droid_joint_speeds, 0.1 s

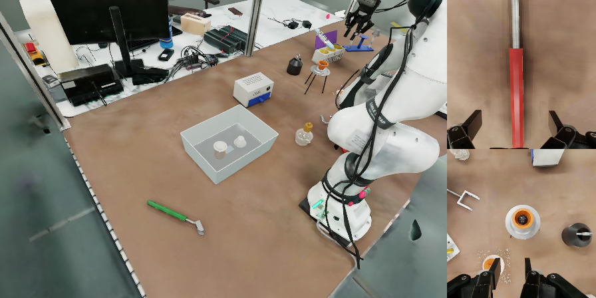R joints -12 4 49 -119 14 133 -53, 460 -128 300, 4 33 -94, 99 -12 0, 36. L joints -67 5 -4 -165 -10 165 -26, 109 232 21, -7 5 -100, -57 -82 -1, 89. Camera -57 1133 788, 48 -45 -76, -62 -78 7

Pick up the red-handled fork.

[0.00, 0.00, 0.00, 0.00, 0.00, 0.00, 0.00, 0.59, -0.01, 0.00, 0.01, 0.00, -0.01, 0.00, 0.01, 0.00]
